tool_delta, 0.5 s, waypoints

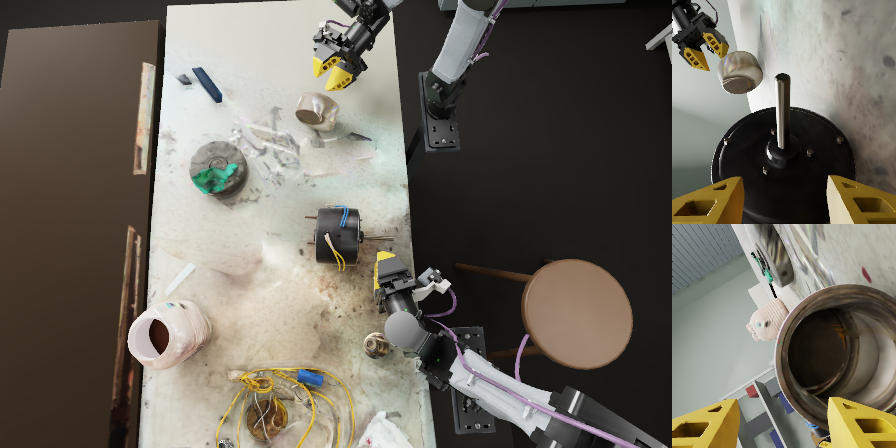R -26 755 487, -65 26 -71, 49 86 -14, 40. L 94 772 81, -29 36 89, -1 92 -38, 38. Camera 854, 0 98 20, 100 0 0

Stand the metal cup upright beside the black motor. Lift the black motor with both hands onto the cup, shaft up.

R504500550502502501499 L499500559501501500499
